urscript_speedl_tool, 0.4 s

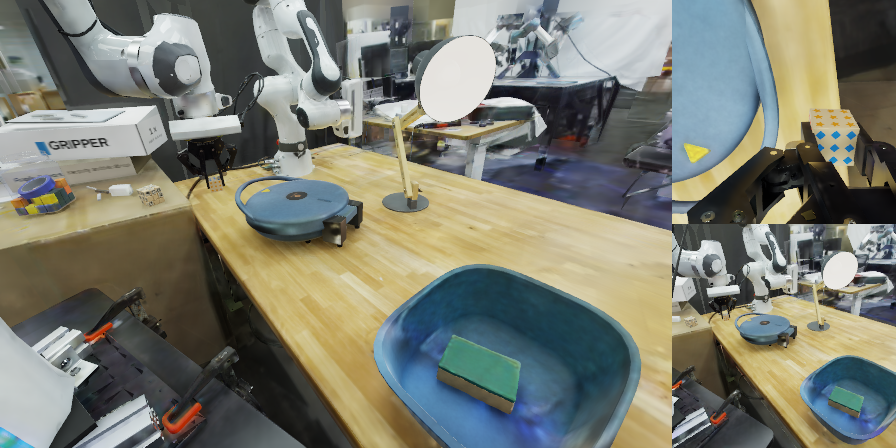R -325 251 715, -7 99 11, -91 -2 -41, 30. Camera 423, -3 48 88, 100 6 0

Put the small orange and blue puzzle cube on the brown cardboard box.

speedl(in_tool([-0.127, 0.066, 0.032, -0.01, -0.02, -0.13]), a=5)
rq_move(197)
